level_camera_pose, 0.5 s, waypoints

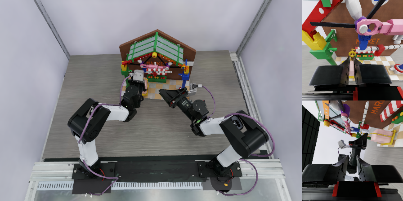R 38 753 481, -64 -15 75, 0 98 19, 29. L -76 803 614, 11 -3 99, 99 1 -11, 8. Camera 966, -2 87 50, 100 2 0
R510688370436485575500598519029 L481701403511497599599501489008

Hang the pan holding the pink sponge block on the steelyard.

L481701403511497599599501489030
